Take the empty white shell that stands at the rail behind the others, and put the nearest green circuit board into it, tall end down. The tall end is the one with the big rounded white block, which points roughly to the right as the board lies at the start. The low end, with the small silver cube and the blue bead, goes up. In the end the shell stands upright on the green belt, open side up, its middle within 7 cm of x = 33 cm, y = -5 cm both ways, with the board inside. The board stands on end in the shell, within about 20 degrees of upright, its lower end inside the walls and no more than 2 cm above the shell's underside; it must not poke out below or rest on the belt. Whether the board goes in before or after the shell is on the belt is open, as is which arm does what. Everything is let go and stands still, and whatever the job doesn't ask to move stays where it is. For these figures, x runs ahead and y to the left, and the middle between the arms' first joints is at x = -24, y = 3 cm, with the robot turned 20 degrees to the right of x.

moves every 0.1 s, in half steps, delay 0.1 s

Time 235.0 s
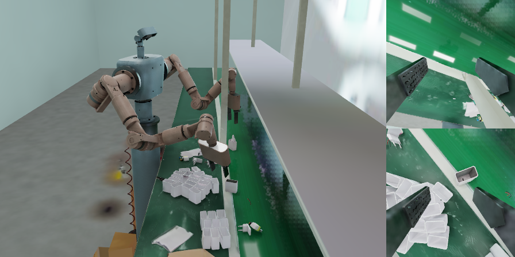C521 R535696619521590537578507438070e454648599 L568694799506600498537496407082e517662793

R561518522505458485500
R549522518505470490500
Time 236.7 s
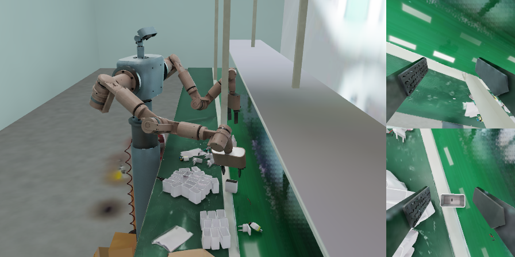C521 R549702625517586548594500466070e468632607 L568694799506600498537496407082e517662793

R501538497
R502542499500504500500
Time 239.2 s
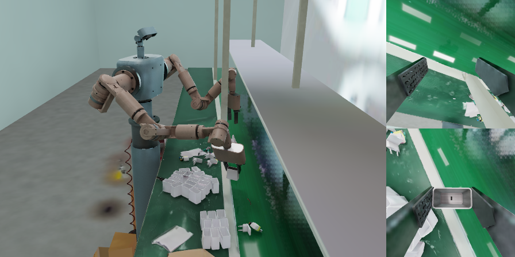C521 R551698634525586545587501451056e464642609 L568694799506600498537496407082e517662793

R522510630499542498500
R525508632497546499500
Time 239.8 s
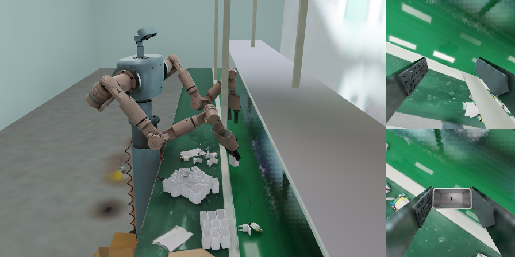C521 R558700674544587524546502411056e462659636 L568694799506600498537496407082e517662793

R526502631497542499500
R525502627498534501500
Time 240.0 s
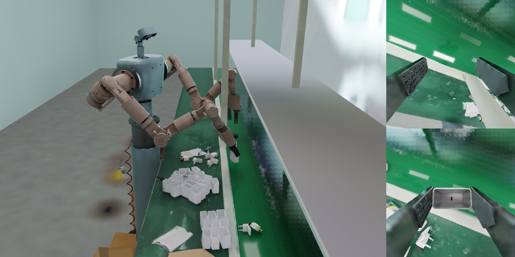C521 R561700687548586515527501404056e463659650 L568694799506600498537496407082e517662793

R520516608498524501500e522452579
R516528590497516499500e520454554
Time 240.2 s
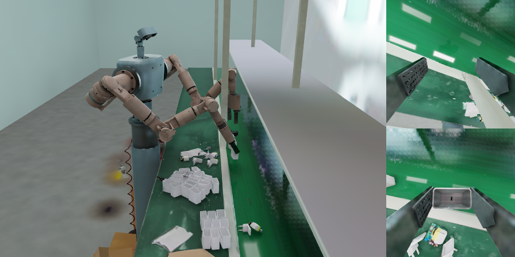C521 R562702700549587509514503401056e464656662 L568694799506600498537496407082e517662793

R511544547496508499500
R506554523
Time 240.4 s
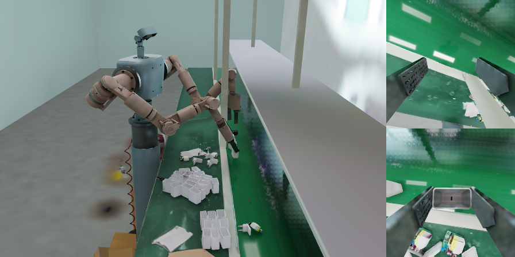C521 R564705708550586506509502400056e465652666 L568694799506600498537496407082e517662793

R502548506
R499536498e509492484
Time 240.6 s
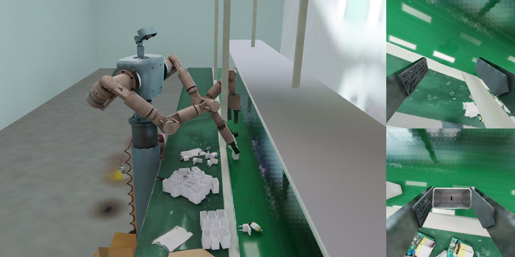C521 R564710711550586506508502400056e465652668 L568694799506600498537496407082e517662793

R502520495e513488483
R506506487
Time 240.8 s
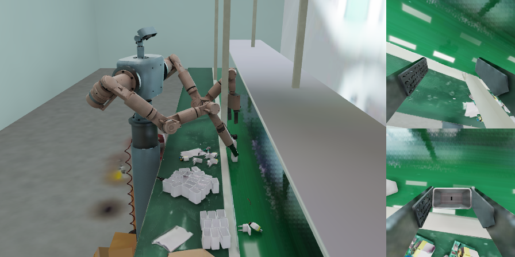C521 R564713712550586506508503400056e465652667 L568694799506600498537496407082e517662793

R504504492
R502504493
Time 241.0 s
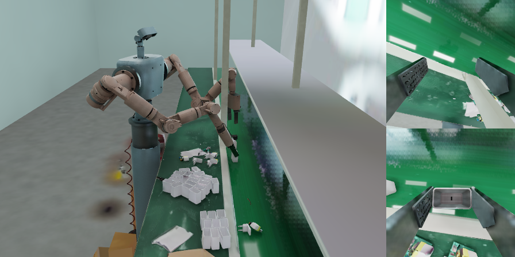C521 R564713711550586506508502400056e466652666 L568694799506600498537496407082e517662793

R502504493
R504504492
R501504497
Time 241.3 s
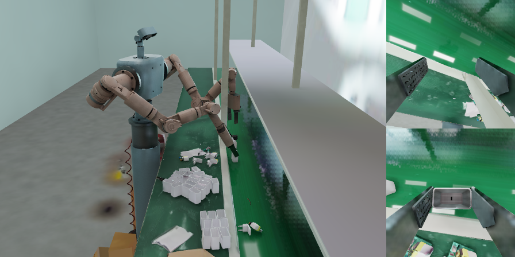C521 R564713711550586506508502400056e466652666 L568694799506600498537496407082e517662793

R501502497
hold
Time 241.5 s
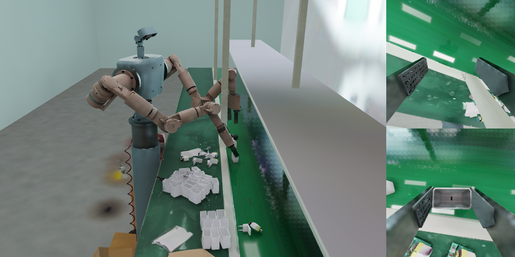C521 R564713711550586505509501400056e466651666 L568694799506600498537496407082e517662793

hold
R500502500500500500514
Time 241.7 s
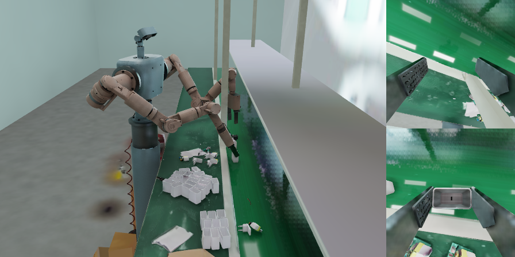C521 R564713711550586505509501400056e466651666 L568694799506600498537496407082e517662793

R500500500500500500511
hold
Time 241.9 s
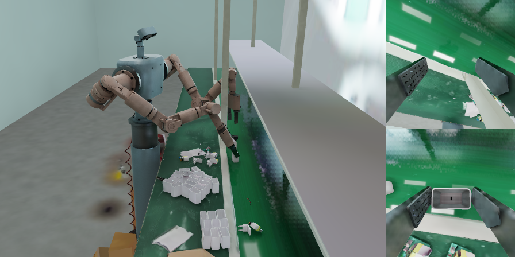C521 R564713710550586505509501400066e466651666 L568694799506600498537496407082e517662793

hold
hold
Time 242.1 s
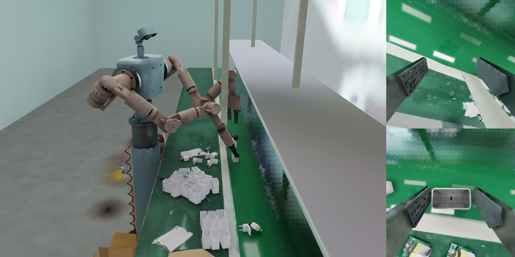C521 R564713710550586505509501400067e466651666 L568694799506600498537496407082e517662793

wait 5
R497476499
R496448499
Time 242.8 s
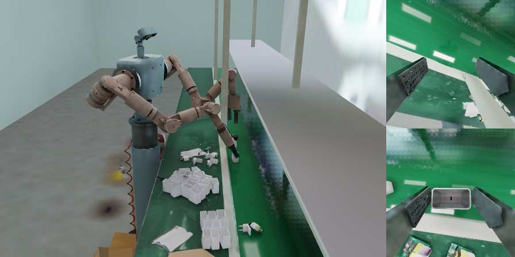C521 R564713710550586505509501400067e466651666 L568694799506600498537496407082e517662793

R480444503496490501500
R462450505493480505500e514490463
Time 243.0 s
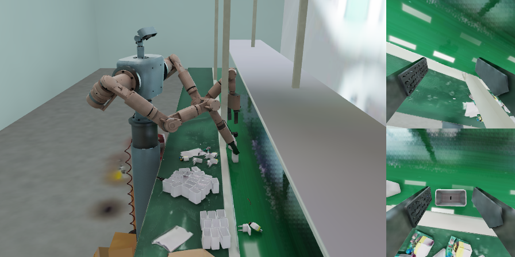C521 R563707710550586505510500401067e467650665 L568694799506600498537496407082e517662793

R436474506490466508500e508502446
R420494503488456507500
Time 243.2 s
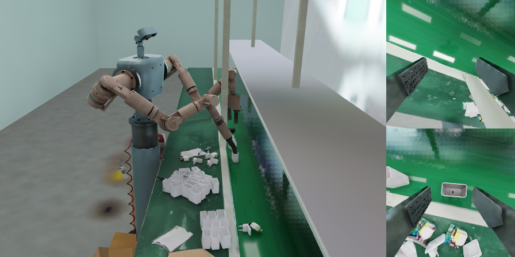C521 R558702712547588508521498402067e468650661 L568694799506600498537496407082e517662793

R413508502486452509500
R416512503485448512500
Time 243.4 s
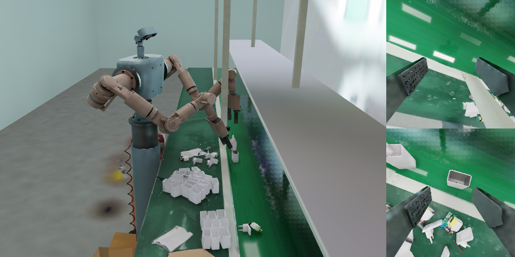C521 R549702712543589512538494408067e467652656 L568694799506600498537496407082e517662793

R420510503485448512500
R423510505484448510500e509488465
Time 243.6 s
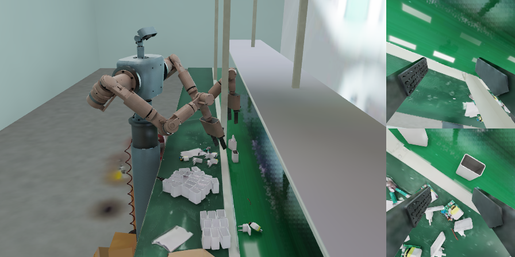C521 R540703713536592514556491418067e467653652 L568694799506600498537496407082e517662793

R427510503484448510500e512482470
R429508503484448510500
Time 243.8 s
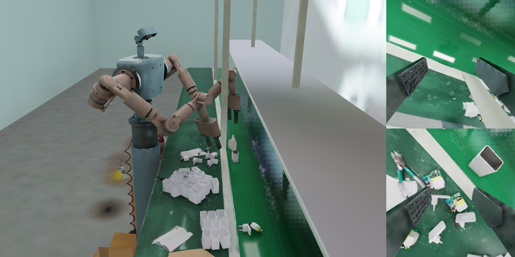C521 R531704714530594516572489432067e468652649 L568694799506600498537496407082e517662793

R427508505485450512500
R427508505485448512500
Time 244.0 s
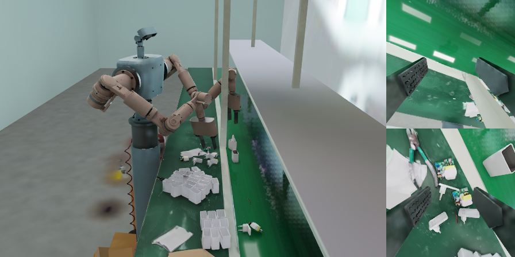C521 R524705714523596515585488448067e469650647 L568694799506600498537496407082e517662793

R426508506484448510500
R424510507484448510500
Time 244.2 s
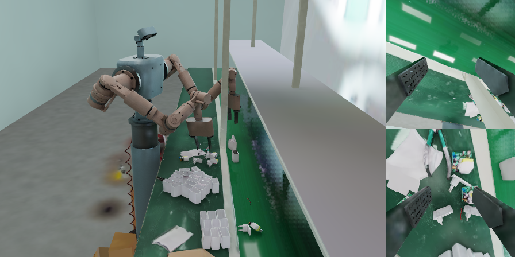C521 R516707714516598513594489467067e469649647 L568694799506600498537496407082e517662793

R417514507485446512500
R414518508485448512500
